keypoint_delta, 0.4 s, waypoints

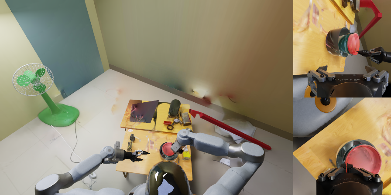R 181 1170 532, -9 99 10, -69 -14 71, 3. L -36 1127 487, 85 50 14, 50 -87 7, 101. Camera 1321, -2 72 70, 100 3 0

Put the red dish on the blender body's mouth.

R499501501499500503505501497 L500500500502496501498504500
